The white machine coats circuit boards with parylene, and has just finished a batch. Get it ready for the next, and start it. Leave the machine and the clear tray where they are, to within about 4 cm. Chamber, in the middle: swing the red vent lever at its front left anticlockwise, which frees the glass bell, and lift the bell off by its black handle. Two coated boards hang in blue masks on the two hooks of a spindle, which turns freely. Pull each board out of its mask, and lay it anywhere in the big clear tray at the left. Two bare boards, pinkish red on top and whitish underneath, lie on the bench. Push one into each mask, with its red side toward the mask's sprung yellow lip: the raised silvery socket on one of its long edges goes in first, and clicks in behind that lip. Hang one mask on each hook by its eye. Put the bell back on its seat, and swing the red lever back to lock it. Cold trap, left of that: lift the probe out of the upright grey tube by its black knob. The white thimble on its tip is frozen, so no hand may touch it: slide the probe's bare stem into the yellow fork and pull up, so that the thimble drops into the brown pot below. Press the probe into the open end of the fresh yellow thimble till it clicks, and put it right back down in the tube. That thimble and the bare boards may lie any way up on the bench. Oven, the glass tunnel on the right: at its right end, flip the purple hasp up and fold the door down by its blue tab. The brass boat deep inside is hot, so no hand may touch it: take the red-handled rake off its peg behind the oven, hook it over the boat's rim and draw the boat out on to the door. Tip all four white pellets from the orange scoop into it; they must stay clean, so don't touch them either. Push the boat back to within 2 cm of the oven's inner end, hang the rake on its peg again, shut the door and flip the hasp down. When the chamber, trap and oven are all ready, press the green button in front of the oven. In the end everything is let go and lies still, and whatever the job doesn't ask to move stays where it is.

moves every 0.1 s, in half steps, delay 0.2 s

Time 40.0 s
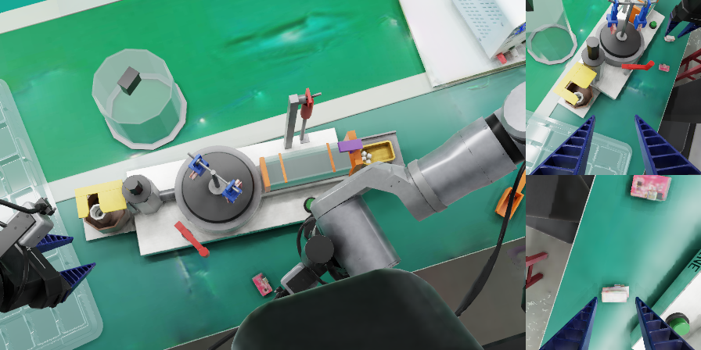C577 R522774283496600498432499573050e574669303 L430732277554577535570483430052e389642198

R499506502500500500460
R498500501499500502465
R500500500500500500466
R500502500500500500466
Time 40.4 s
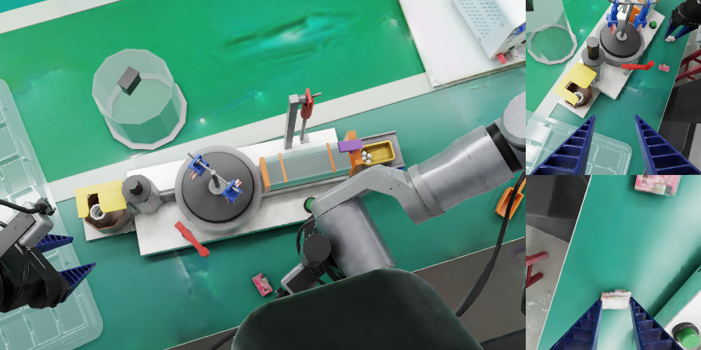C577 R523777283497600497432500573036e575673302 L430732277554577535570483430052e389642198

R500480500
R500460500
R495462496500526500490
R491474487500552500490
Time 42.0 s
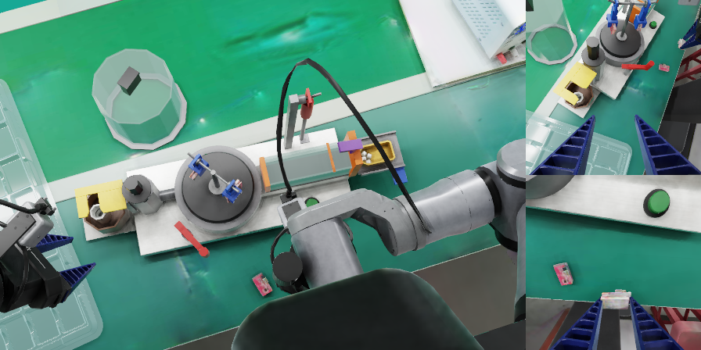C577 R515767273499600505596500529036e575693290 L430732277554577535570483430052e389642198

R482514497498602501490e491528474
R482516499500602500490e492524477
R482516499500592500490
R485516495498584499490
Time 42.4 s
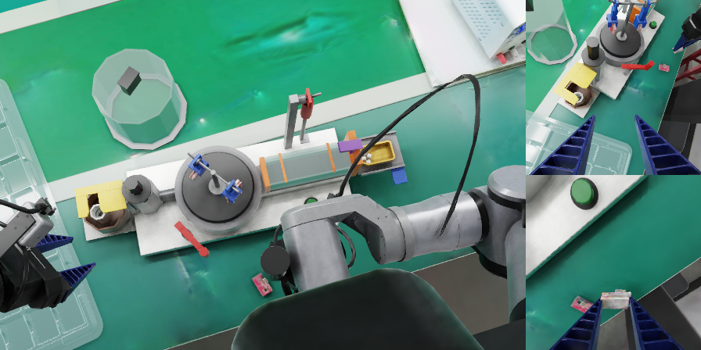C577 R511769272502600505588500452036e574701284 L430732277554577535570483430052e389642198

R493520496498554499490
R495524496500524500490e498496506
R498528499500510500490e500486519
R503530503
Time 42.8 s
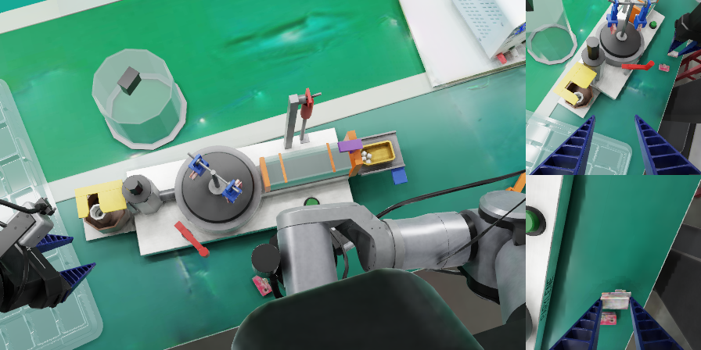C577 R508772272504600503554500416036e572706278 L430732277554577535570483430052e389642198

R504520501501500498516
R504508499501500498516
R501502498498498499513
hold
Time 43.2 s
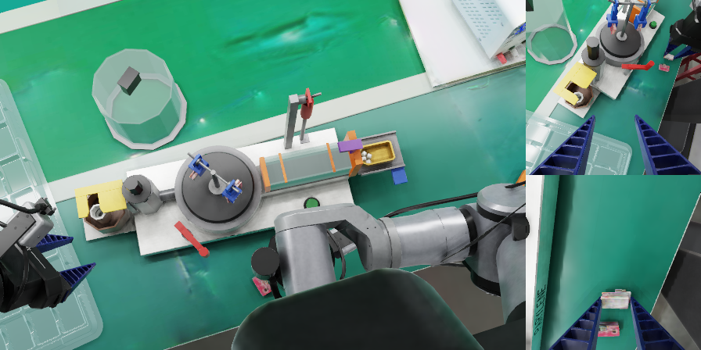C577 R508777272504600503551501414043e572704280 L430732277554577535570483430052e389642198

hold
hold
hold
R500476500
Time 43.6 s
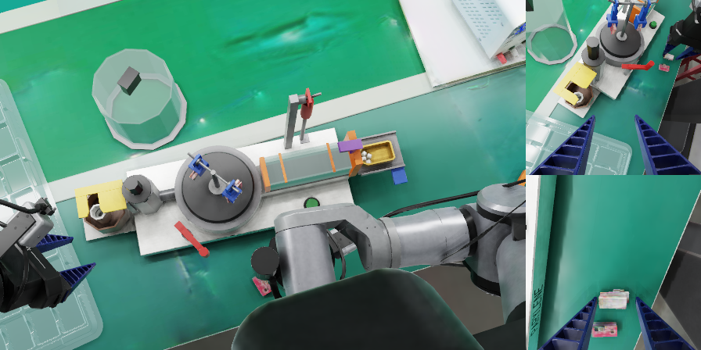C577 R508777272504600502552500415050e572704280 L430732277554577535570483430052e389642198

R500452500
R487416515504468501500e478450558
R479390527506436502500e462422583
R470374543510412501486
R465370546510400501486
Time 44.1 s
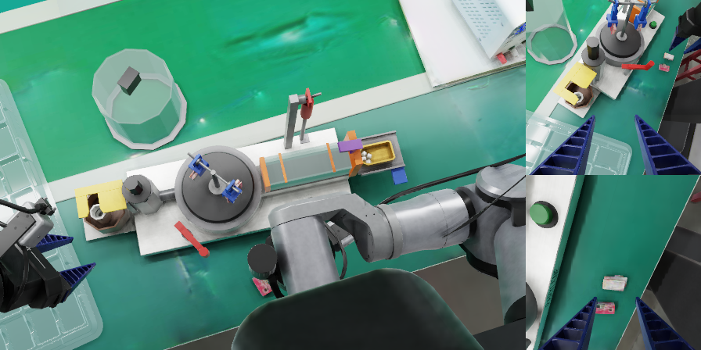C577 R507764273504600503565499424050e569698287 L430732277554577535570483430052e389642198

R459372550511398504492
R459378552511400504500e465378554
R449414564510400501500e471386539
R440448580512400502500
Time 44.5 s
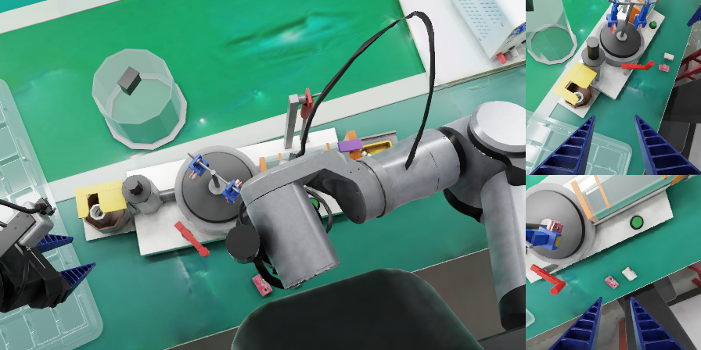C577 R500738281498600509600503491037e560679300 L430732277554577535570483430052e389642198

R441484582509406499500
R436500585509408499500e474458504
R452508563507434498500e476466503
R469506545504458499500
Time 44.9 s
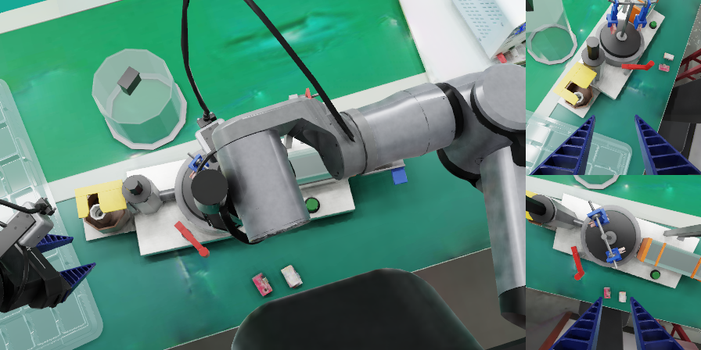C577 R488728296489599511580502560037e555664305 L430732277554577535570483430052e389642198

R488504519501482498500
R499502504
hold
R504502499
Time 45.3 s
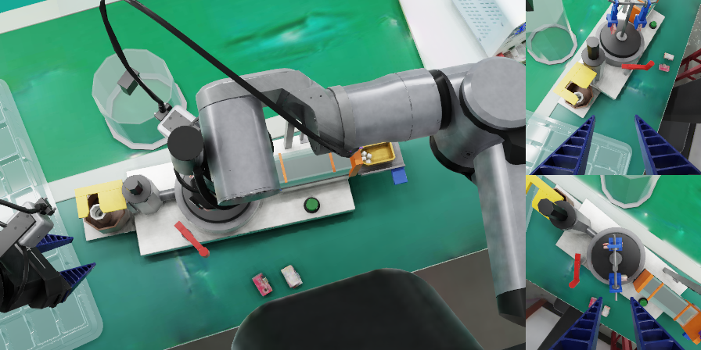C577 R482729304486599510561500579037e551660305 L430732277554577535570483430052e389642198

R502502499
hold
hold
R502502499
R502502499
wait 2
R500516500
R498530499
R498544499
R500548500
R502542499
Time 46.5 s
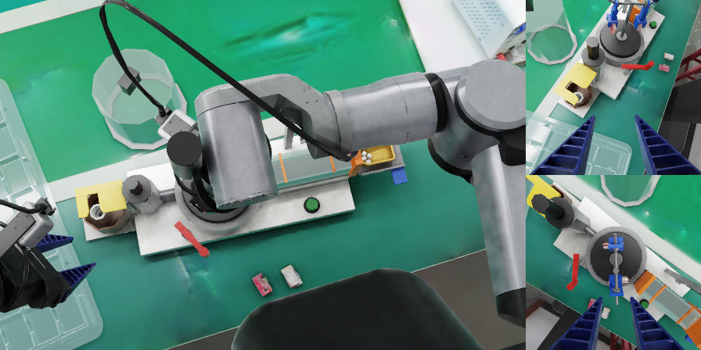C577 R481733303487599511561500579037e551661305 L430732277554577535570483430052e389642198

R502532499
R500518500500498500464
R500506500500498500464
R499502502500500500479
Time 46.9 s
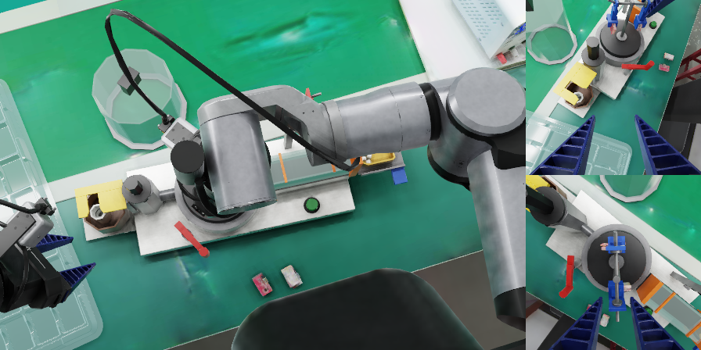C577 R481740303487599510561500579029e551665304 L430732277554577535570483430052e389642198

R499502502500500500482
R499502502500500500482
R499502502500500500482
R508494494
R516488488
R529484480
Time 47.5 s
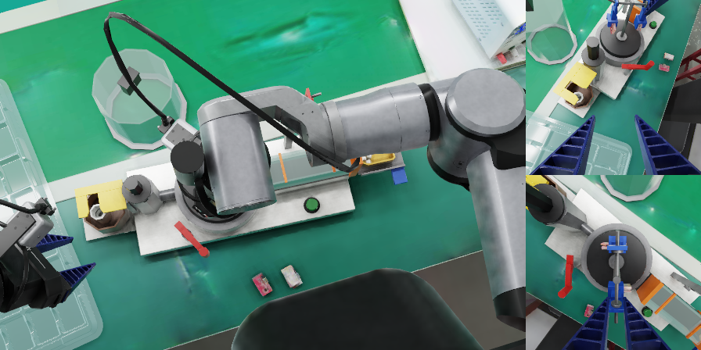C577 R482740303487599510561499580019e551665304 L430732277554577535570483430052e389642198

R536480471 Le499512491
R531458474 Le499514489
R523438480
R507410496501500504490
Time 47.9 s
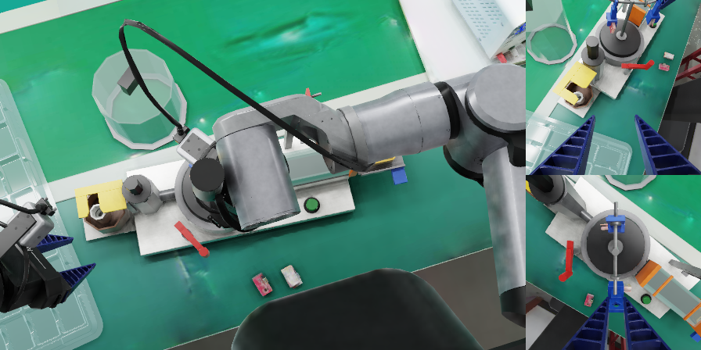C577 R488737298488599510561499579019e556663305 L430732277554577535570483430052e389643198

R498394501498498506490
R476424516489488528490 L522502496497504495500
R463462524482478547490e593512497 L545504491493510489500
R488502519474474559490e637554477 L589508483487522479500e496582520
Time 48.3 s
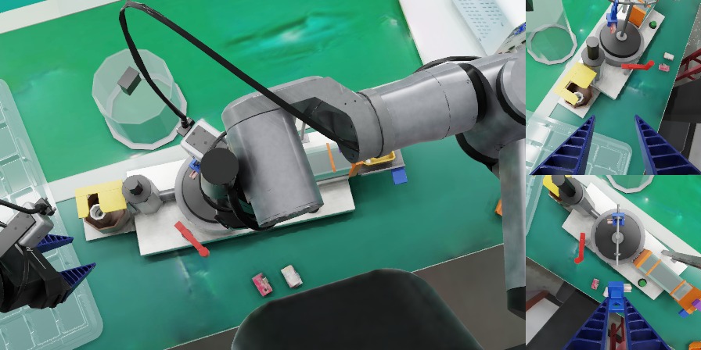C577 R489719297482598507558505581019e561657306 L431732277554576535569482430052e389646198

R499518510473470569490 L620512476484530472500e503614537
R529542475472472571490 L634510478480532469500
R536546452474478563490 L634510478480532469500
R533538460483488541490 L577506488489520482500
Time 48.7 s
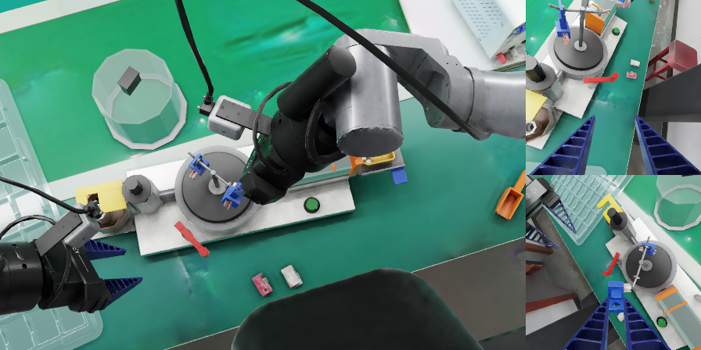C577 R486719298442579481526540588019e586667300 L452734272571569515552464422052e390661203

R530524444485492541490 L567508487490518484500
R530514411485486556490 L597510484486524479500e544584555
R528520421485490541490 L587508483487522481500e542576546
R514510454490496524490e514548440 L550502494493512488500
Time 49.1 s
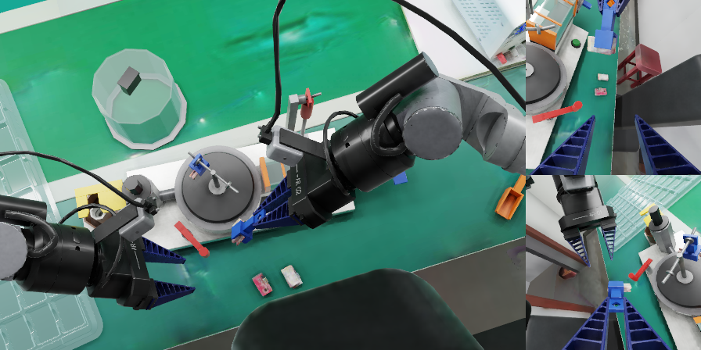C577 R492725285421548463494555584019e603681284 L472736268582557495530449420052e394676214

R507502483496500511490 L519504500497504495500
L507502498
R500500506
R499500504
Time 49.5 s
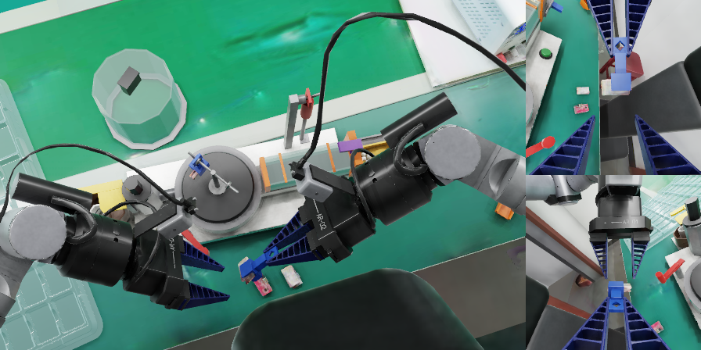C577 R495727275416532457481557580019e608690272 L482736267586550485520443420052e400686220

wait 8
L515494507498500499500
L531488514496500499500
L536484519
L530484520
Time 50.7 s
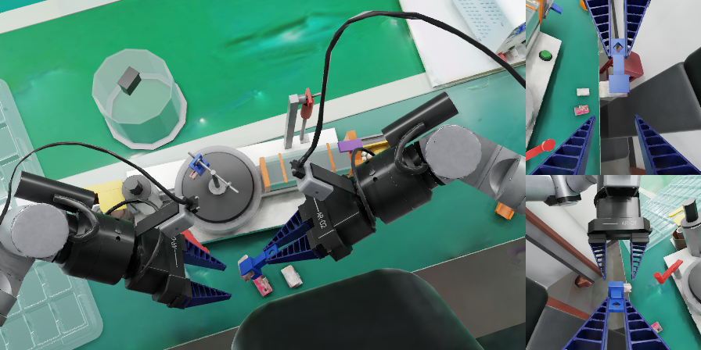C577 R495727276415532457482557580019e608690272 L483736268586549485519443420052e400686221

L515490511498498499460
L506498502498498499460
L502502501498498501463
L500500500498500501465
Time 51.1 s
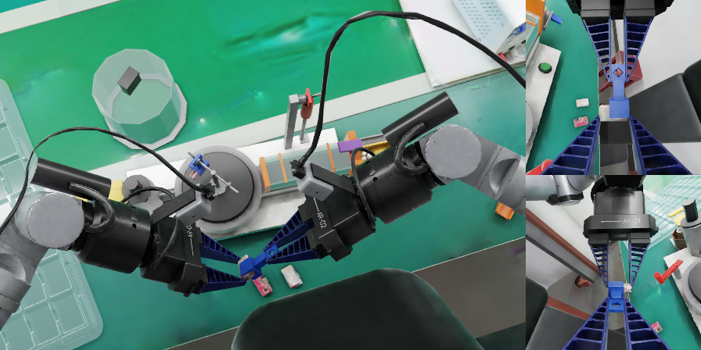C577 R495727276415532457482557580019e608690272 L488733271586549485519442421037e402686225

L500500500498500499465
L500500500498498499465
L490508493
L477514485
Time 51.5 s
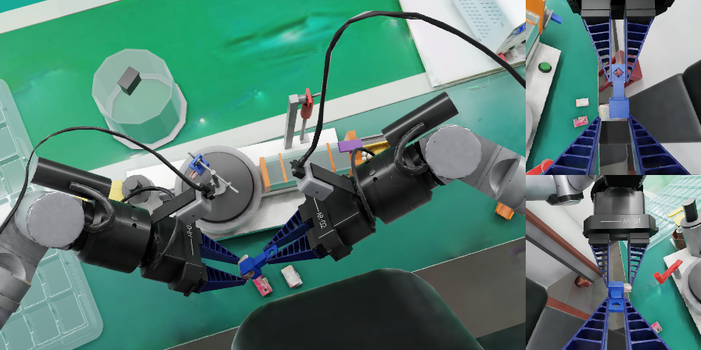C577 R495727276415532458482557580019e608690272 L488733271586549485519442421036e402686225

L457520483502498507490
L445520489502494513490
L408526501508484528490e470468449
L376532508511478539490e464450434
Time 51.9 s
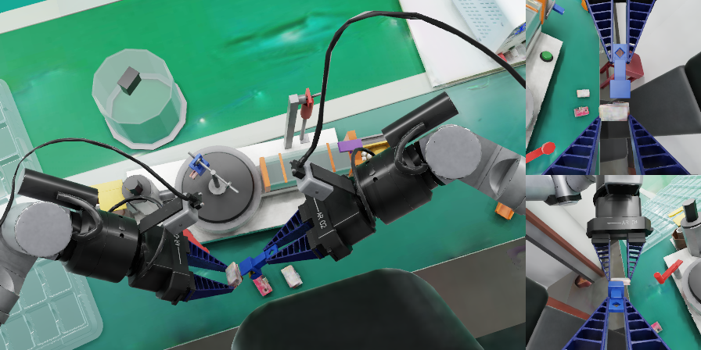C577 R495727276415532458482557580019e608690272 L482736268585551486522443421036e399684220

L365530509510474543490
L366530507511474545490
L364530506511474545490
L364528506511474545490
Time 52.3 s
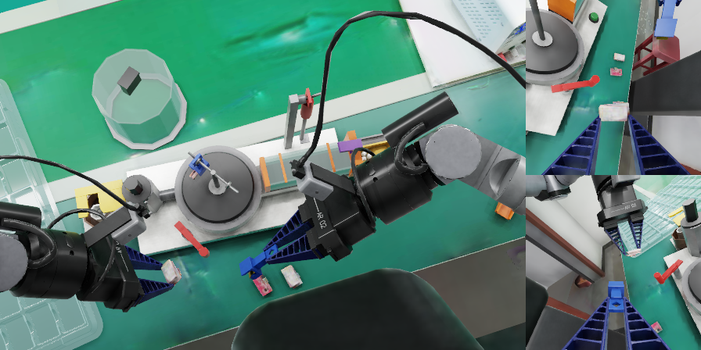C577 R495727276415532458482557580019e608690272 L456743269567574504548460422036e393673209

R522500503502500499490 L365530504512474543490
R544500505503500497490 L367532505510476543490e497464463
R588502512509500492490 L382552497506480533490e502500473
R621502516511500491490 L399570494506486521490
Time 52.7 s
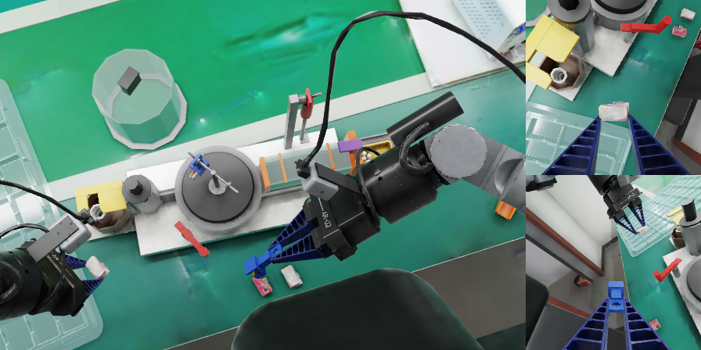C577 R498727276416533458482557580019e610688270 L426750271536591521571488431036e389661200

R624502517511500491490e555458444 L422584489501490509490
R619502516511500491490e541470441 L441588486
R583502515509502492490 L469568491
R553504510504502495490 L489548495
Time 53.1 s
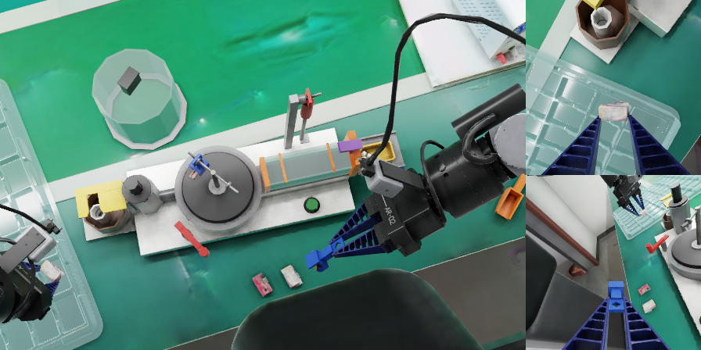C577 R521727279418541460484551585019e620679263 L407764271522594527577501436036e390664196

R524502503e503508482 L498524499500500500514
R508502502e498516487 L498508499500500500511
L498500501500500500508
hold
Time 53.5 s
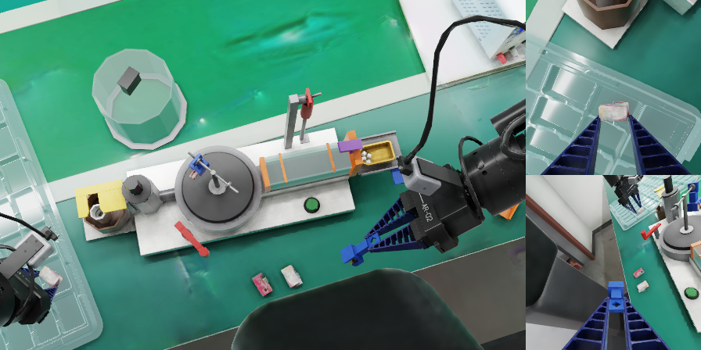C577 R531727281419544461486549586019e623677258 L405772269522594527578500437041e392671197

hold
hold
L500480500
L502458501
L511442499
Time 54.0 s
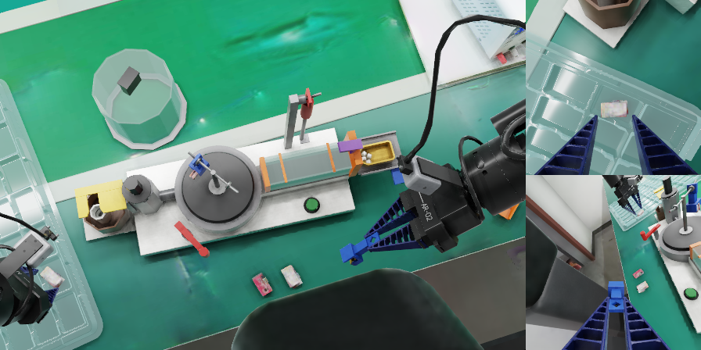C577 R531727281419544462486549586019e623678257 L405772269522594527577500437045e391670197

Re490530484 L527440494502500499500
Re486536483 L572458482506506494505
L611476473507510490505
L633484463506514487500e504500472
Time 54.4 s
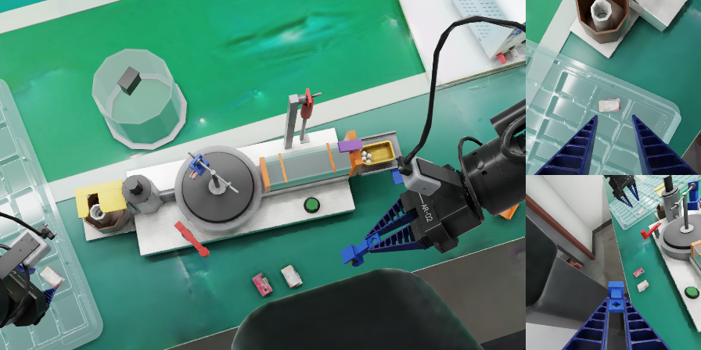C577 R531727280419545461486549586019e622680256 L409761269523593528577501436046e390662195

L635482464508514488500e506514473
Re491522489 L635492475508512488500
Re487528488 L635502483508510488500
L634524499508510488500
